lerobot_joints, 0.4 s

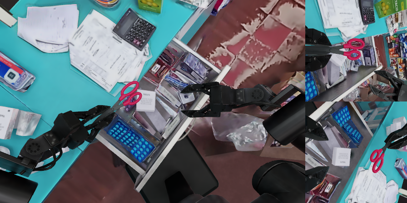R joints 47 -40 -36 -156 -18 46 52, 276 -215 73, 41 59 -70, 85 -53 5, 60. L joints -62 60 -63 -129 54 46 -31, 380 24 104, 8 -72 -69, -100 -9 -2, 19. Camera 264 -71 753, 11 -8 -99, -54 -84 1
{"right_j1.pos": 46.9, "right_j2.pos": -40.4, "right_j3.pos": -36.0, "right_j4.pos": -156.4, "right_j5.pos": -18.1, "right_j6.pos": 46.3, "right_j7.pos": 52.5, "right_grip.pos": 58, "left_j1.pos": -62.0, "left_j2.pos": 60.5, "left_j3.pos": -63.4, "left_j4.pos": -128.7, "left_j5.pos": 53.7, "left_j6.pos": 46.1, "left_j7.pos": -31.3, "left_grip.pos": 19}

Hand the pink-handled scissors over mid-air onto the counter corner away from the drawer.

{"right_j1.pos": 76.7, "right_j2.pos": -3.0, "right_j3.pos": -30.1, "right_j4.pos": -143.2, "right_j5.pos": -8.1, "right_j6.pos": 5.4, "right_j7.pos": 39.0, "right_grip.pos": 59, "left_j1.pos": -53.7, "left_j2.pos": 87.9, "left_j3.pos": -58.8, "left_j4.pos": -132.9, "left_j5.pos": 61.8, "left_j6.pos": 27.4, "left_j7.pos": -32.0, "left_grip.pos": 0}
